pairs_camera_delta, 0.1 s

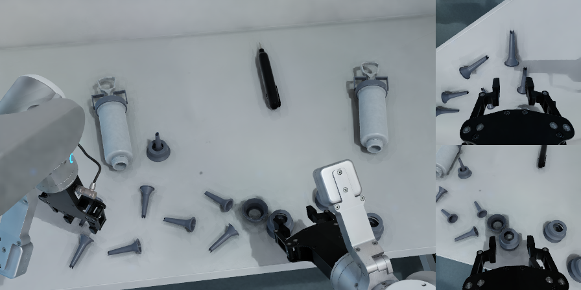R 111 106 824, -34 -32 89, 92 -32 24, 43. L -191 104 842, 5 52 86, -91 -32 24, 33. Camera 802, 0 -59 -81

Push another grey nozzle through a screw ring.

R: position x=-9 y=-1 z=+26 rotation rx=-0.1 ry=+0.1 rz=+0.0 grip=+1 | L: position x=-1 y=+17 z=+20 rotation rx=-0.3 ry=-0.2 rz=+0.1 grip=+1
